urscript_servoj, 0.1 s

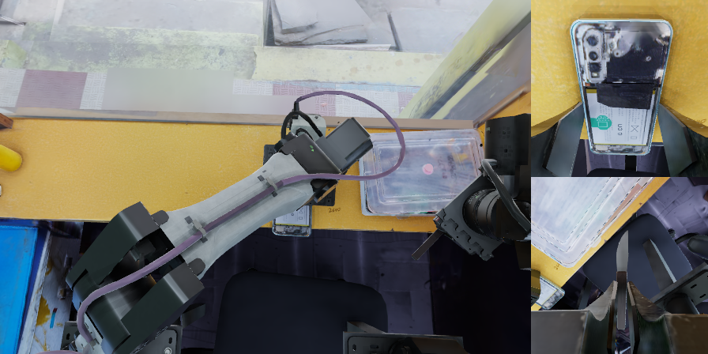R joints -1 70 66 -71 14 43, 214 -271 162, 23 -24 -94, -71 -70 1, 10. L joints -49 122 90 -49 -14 -46, 288 -51 18, 29 4 -95, -1 -100 -5, 75. Camera 130 -2 703, 27 1 -96, 3 -100 0
servoj([-0.0157, 1.2293, 1.1465, -1.2452, 0.2438, 0.7452]) # right
rq_move(226) # right
servoj([-0.8487, 2.1290, 1.5737, -0.8475, -0.2501, -0.8075]) # left
rq_move(35) # left

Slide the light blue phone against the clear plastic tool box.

rq_move(255) # right
servoj([-0.8542, 2.0737, 1.5565, -0.7924, -0.1587, -0.4871]) # left
rq_move(67) # left
